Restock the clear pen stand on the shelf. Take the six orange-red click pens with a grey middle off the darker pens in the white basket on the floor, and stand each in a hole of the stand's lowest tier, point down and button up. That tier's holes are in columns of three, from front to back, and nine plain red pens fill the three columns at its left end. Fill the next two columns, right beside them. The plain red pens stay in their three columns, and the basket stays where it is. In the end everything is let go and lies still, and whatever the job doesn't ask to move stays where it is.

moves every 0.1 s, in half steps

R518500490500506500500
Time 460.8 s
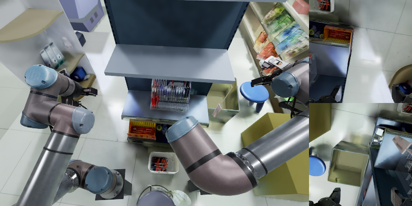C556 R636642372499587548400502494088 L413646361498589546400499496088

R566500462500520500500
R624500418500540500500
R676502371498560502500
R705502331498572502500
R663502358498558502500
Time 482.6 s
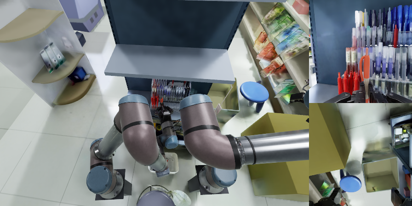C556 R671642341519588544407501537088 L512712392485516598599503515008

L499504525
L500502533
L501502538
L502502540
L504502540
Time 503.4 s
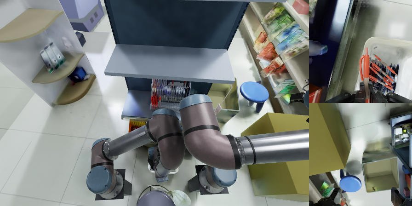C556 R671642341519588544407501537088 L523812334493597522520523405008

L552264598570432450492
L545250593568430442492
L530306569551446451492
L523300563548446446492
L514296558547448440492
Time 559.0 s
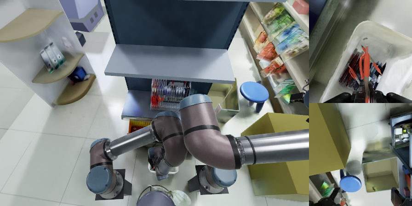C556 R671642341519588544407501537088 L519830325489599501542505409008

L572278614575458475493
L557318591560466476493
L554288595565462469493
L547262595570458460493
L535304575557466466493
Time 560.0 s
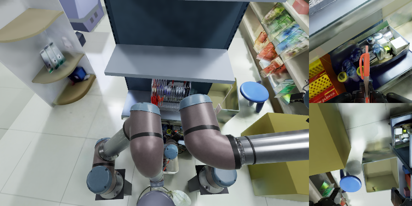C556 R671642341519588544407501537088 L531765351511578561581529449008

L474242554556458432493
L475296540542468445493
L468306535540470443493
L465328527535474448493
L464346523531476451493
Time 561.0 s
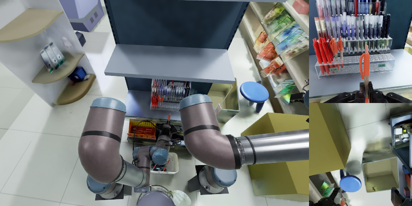C556 R671642341519588544407501537088 L523721359521547585597501476008

L500494500
hold
hold
hold
hold
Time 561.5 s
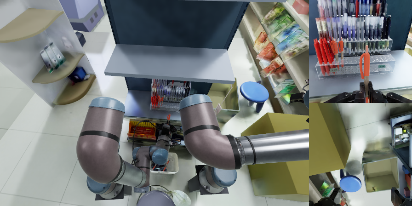C556 R671642341519588544407501537088 L523721359521547586597500476008

hold
L505498505
L511492514504500499493
L520484529508500498493
L528476548514498497493
L532466567520496496493
L529462586524494495493
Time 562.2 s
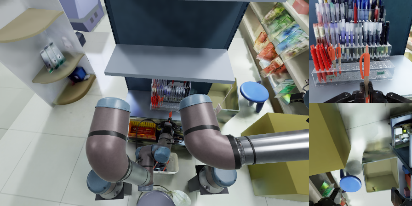C556 R671642341519588544407501537088 L527718364521543588597500477008

L522460602528490497493
L508464615532488496493
L489470620534484497493
L471478622535480499493
L453490615533478500493
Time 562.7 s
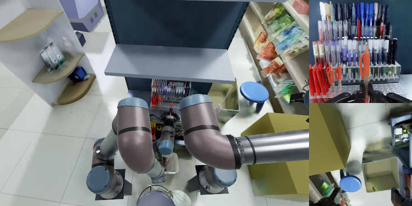C556 R671642341519588544407501537088 L528712380516527595599501483008

L441500605529476502493
L435508592525476501493
L437512574521480502493
L447512553515484501493
L464510534509490502493
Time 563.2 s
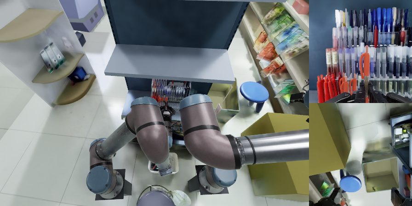C556 R671642341519588544407501537088 L520713393505515599600503494008

L478508521504494501493
L488506511
L493504505
L496502503
hold
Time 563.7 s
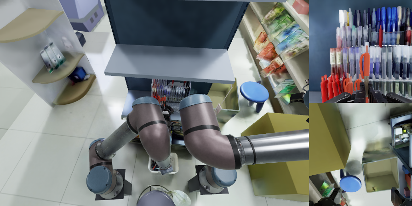C556 R671642341519588544407501537088 L518713395503514599600503496008

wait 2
L494504513
L491506524
L493508524
L491506528
L490506531
L488504531
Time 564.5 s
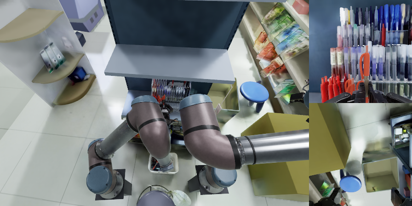C556 R671642341519588544407501537088 L516714398503514599600503496008

L488506533
L488506531
L489506527
L492506522
L495508515
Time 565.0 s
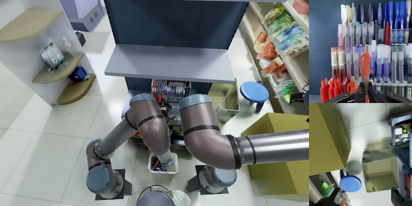C556 R671642341519588544407501537088 L514714403503514599600503496008

L498510509
L499512506
L498516502
L498516502
L500518500
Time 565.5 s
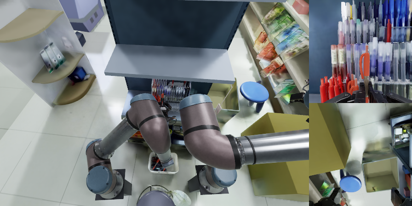C556 R671642341519588544407501537088 L514716404503514599600503496008

L500520500
L500526500
L500530500
L500534500
L500538500
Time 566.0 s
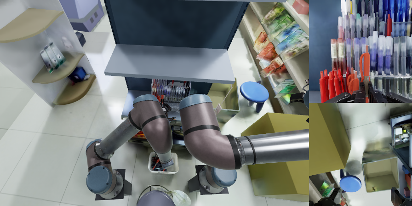C556 R671642341519588544407501537088 L514720404503514599600503496008

L500540502
L500540502
L500540502
L498540500
L500534500
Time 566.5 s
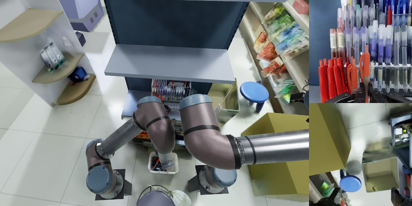C556 R671642341519588544407501537088 L514725404503514599600503496008

L500528500
L500518500500500500514
L502512500500500500508
L502506500500500500508
L502504500500500500508
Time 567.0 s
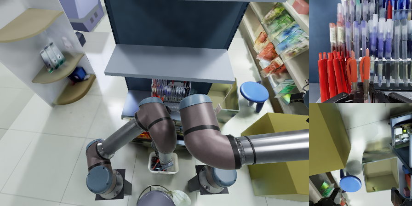C556 R671642341519588544407501537088 L514728404503514599600503497016

L503502493
L502500487
L502500481
L501498475
L501496475
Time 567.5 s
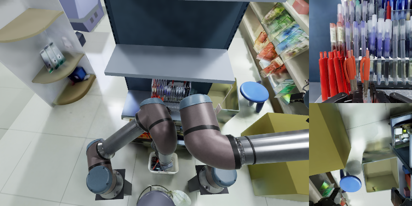C556 R671642341519588544407501537088 L514728402503514599600504497016

L501494475
L504492477
L504492479
L504492481
L504486479
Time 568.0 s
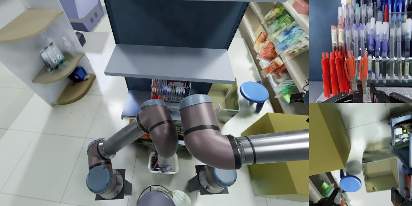C556 R671642341519588544407501537088 L515727399503514599600504497016

L506480478
L506474478
L506468478
L505474485
L502480489
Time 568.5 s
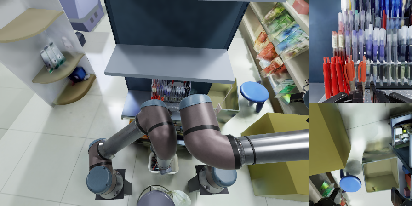C556 R671642341519588544407501537088 L515724396503514599600504497016

L501488494
L501492496
L500496498
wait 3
L505496497
L516490489498504498500
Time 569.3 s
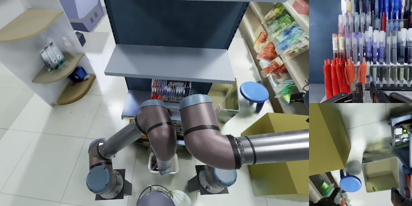C556 R671642341519588544407501537088 L515723395503514599600504497016

L532484477494508499500
L548476462489512498500
L562470445484516499500
L567468428479520498500
L566472411475522499500
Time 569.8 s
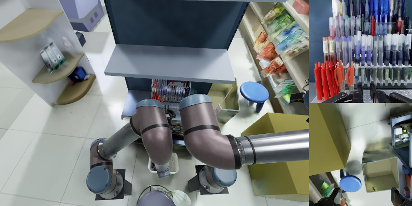C556 R671642341519588544407501537088 L523719389509520598599502490016

L557478399471522500500
L543488389469520500500
L526496385468518502500
L508506384468516504500
L490516390470512504500
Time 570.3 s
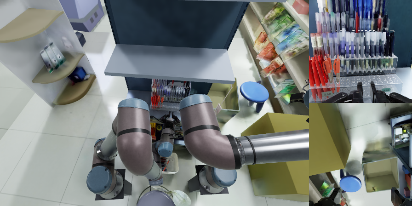C556 R671642341519588544407501537088 L529717373519535592598500479016

L476522399473508505500
L466524413476506505500
L464524430481504506500
L470520449487502505500
L479514467491502504500
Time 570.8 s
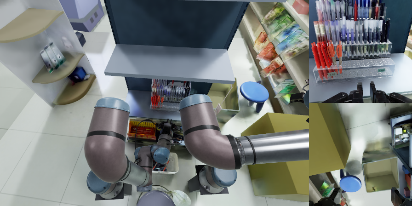C556 R671642341519588544407501537088 L525720361521545587597500476016

L486508480
L494506489
L497502495
hold
hold
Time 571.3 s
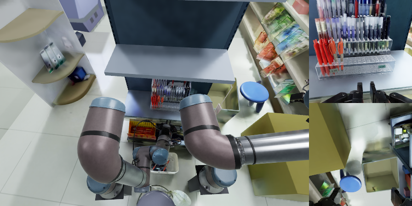C556 R671642341519588544407501537088 L524721359521547586597501476016

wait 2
L502514498498500502500
L507546496493506514500
L513596491483512530500
L517658484473522548500
L513722473460530567500
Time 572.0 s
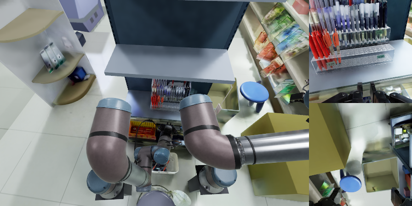C556 R671642341519588544407501537088 L525731358519554582595509471016

L500780461447540580500
L495732464456534564500
L478764451446540568500
L457792435436546570500
L460736445448538555500
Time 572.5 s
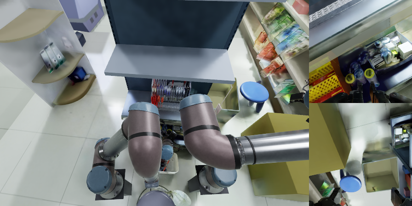C556 R671642341519588544407501537088 L524769352509579561579531448016

L436766425436544558500
L448696441453532540500
L425724419441540542500
L404744399430544540500
L418698414441536532500
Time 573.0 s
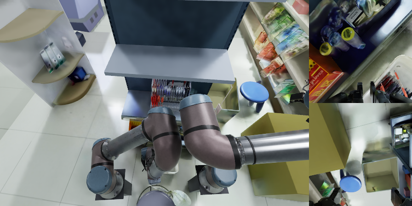C556 R671642341519588544407501537088 L514804340497594533558529424016

L402706397434538529500
L395696390433536523500
L389686383432536519500
L397662390438532514500
L417622410451524510500
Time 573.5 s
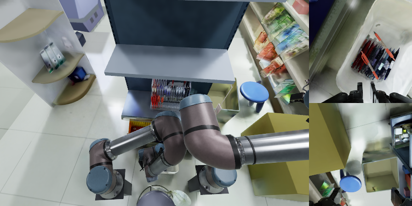C556 R671642341519588544407501537088 L499833324488599502540506408016

L443580440468516504500
L466546464482508502500
L480524482490504502500
L490512492
L495508497
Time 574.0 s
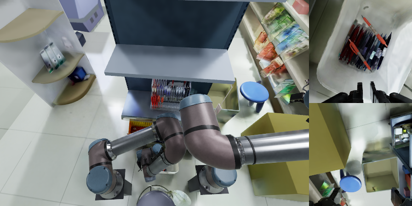C556 R671642341519588544407501537088 L494840319486599492535497406016

L496506499
L496504499
L498504498
L498502500
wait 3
L509536504
L529614511502500498500
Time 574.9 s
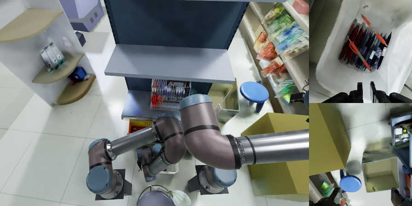C556 R671642341519588544407501537088 L494842319486599491535496406016

L540688515
L540708515
L529668511
L516614507
L505564503
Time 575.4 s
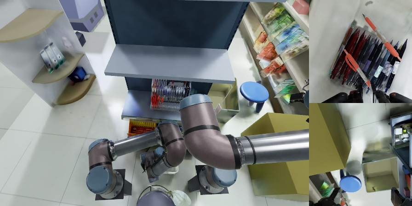C556 R671642341519588544407501537088 L499865320487599491535497406016

L500532502
L498516500
L498508500
L498504500
hold
